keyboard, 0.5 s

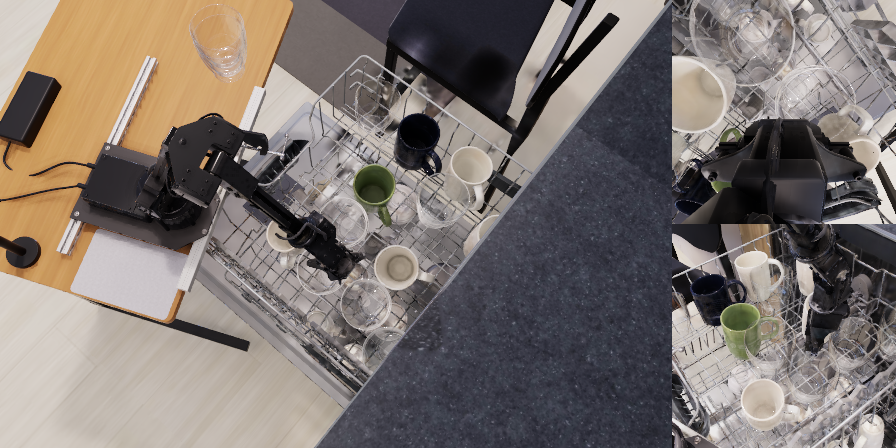R 2 984 245, 8 98 18, -99 10 -12, 27. Camera 1118, 0 95 30, 100 0 0

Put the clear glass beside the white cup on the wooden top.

> d1 f4 s2
